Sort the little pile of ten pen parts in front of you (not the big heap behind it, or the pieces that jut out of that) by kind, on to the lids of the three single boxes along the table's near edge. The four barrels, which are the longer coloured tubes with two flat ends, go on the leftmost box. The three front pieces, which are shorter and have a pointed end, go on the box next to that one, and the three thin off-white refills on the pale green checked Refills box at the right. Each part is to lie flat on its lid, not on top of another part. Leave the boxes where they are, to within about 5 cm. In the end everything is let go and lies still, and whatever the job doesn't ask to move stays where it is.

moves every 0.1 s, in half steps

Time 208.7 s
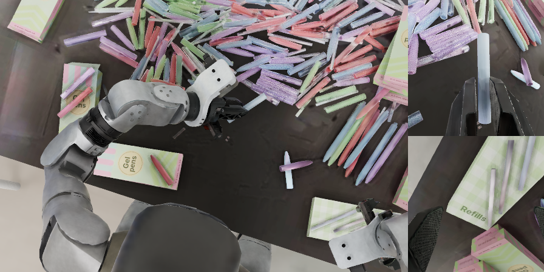C581 R575722246506600501463501593082e571649208 L520721302580559511542459419010e448697273

L368518562510468491490e426522431
L354518549515470500490e428512428
L342518536518474509490e429500426
L339514522518478517490e433490426
L339510506518484524490e440482428
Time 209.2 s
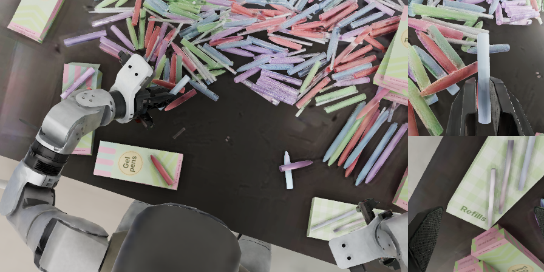C581 R575722246506600501463501593082e571649208 L486727309573561532560466428010e433699257

L345504491516490531490e445476431
L352498483513494536490e451468438
L365492475512498538490e458464444
L378488471508502539490e464462450
L394484468505504538490e470464457
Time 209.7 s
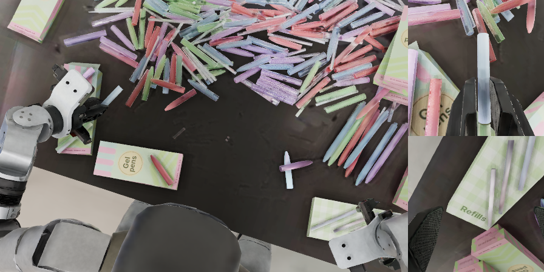C581 R575722246506600501463501593082e571649208 L458727304556573538569484429010e424693244

L411482471502506535490e477466467
L429486472501504529490e481470472
L447488479499504523490e486476481
L466494483499504517490e490482488
L482498491499504511490e494490495
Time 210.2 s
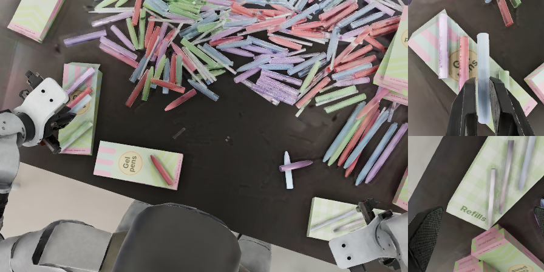C581 R575722246506600501463501593082e571649208 L444723300543582538569498427010e420687239

L489504493498502507490
L494504494
L494504494
L494504494
L494504494
L494506494
L494506494
L494506494
L496506493
L496506493
L496506493
L496506493
L496506493
L496506493
L496506493
L496506493
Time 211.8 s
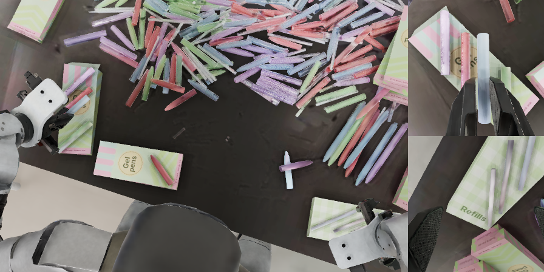C581 R575722246506600501463501593082e571649208 L443724299542583538568499427010e420687239

L499504496
L499502496
L499502496
L499504496
L499504496
L499504496
L499502496
L499504496
L499502496
L500514494
L503526491
L504526492
L500526494
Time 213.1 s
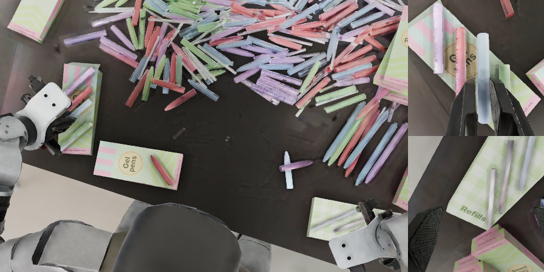C581 R575722246506600501463501593082e571649208 L444727298542583537568499427010e420688238

L499528496
L499532496
L499532496
L499520498500500500514
L502508499500500500506
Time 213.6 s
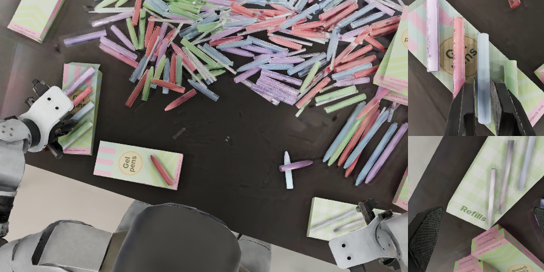C581 R575722246506600501463501593082e571649208 L444731298542583537568499426015e421689237

L501504496
L499502496
L498488494
L498476494
L488460502498500501505
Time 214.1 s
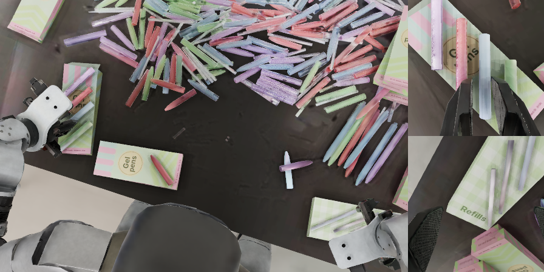C581 R575722246506600501463501593082e571649208 L443729298540583537568500427017e421688237

L477452507499500498505
L466448511499500498540
L463448509499498498540
L462446512500498500540
L464446511499498498530
